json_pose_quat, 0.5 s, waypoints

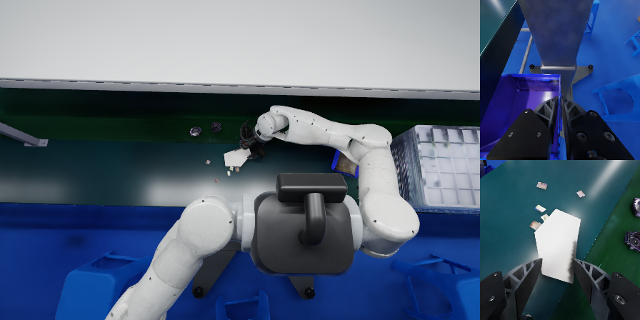R 308 105 22, -18 37 -91, 81 58 7, 49. L -32 162 -54, 0 -59 -81, -100 -1 0, 3. Camera -9 135 1030, 26 0 -96, 3 -100 1
{"right": {"position": [0.308, 0.105, 0.022], "rotation": [0.168, -0.439, -0.874, -0.125], "gripper": 0.049}, "left": {"position": [-0.032, 0.162, -0.054], "rotation": [0.219, 0.675, -0.670, 0.218], "gripper": 0.003}}

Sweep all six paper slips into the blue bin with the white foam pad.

{"right": {"position": [0.273, 0.103, 0.019], "rotation": [0.167, -0.458, -0.863, -0.132], "gripper": 0.038}, "left": {"position": [-0.031, 0.162, -0.054], "rotation": [0.219, 0.674, -0.671, 0.219], "gripper": 0.000}}
